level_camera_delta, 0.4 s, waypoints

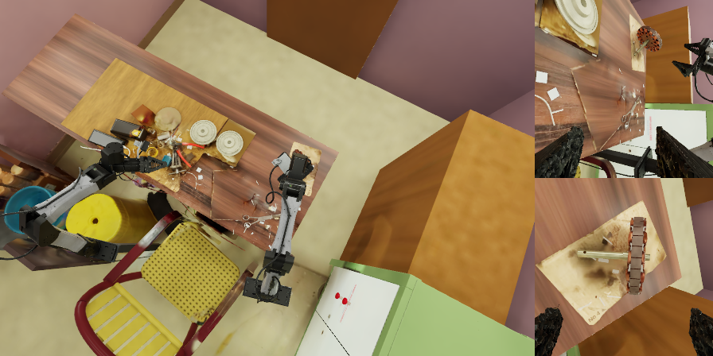R 122 1074 302, 15 86 49, 70 -44 56, 93. L -433 1062 322, 90 41 14, 43 -88 -21, 55. Camera 1273, 0 97 24, 100 0 0

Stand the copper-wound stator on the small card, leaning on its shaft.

R501504493497501501501 L500500500500500500501
